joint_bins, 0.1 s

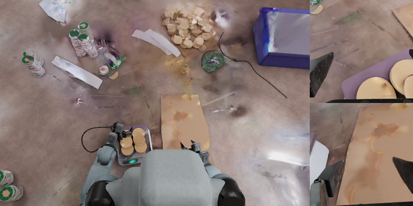R joints -111 70 29 120 21 -19 -6, 292 -176 210, 73 28 -63, 21 -96 -20, 76. L joints 94 -62 -29 -116 -19 27 4, 409 226 235, 77 -22 -60, -29 -96 -3, 101. Camera 23 45 1485, 40 -1 -92, -1 -100 1

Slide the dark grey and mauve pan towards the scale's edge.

141 124 129 115 148 115 110 101 132 147 122 132 126 123 148 255
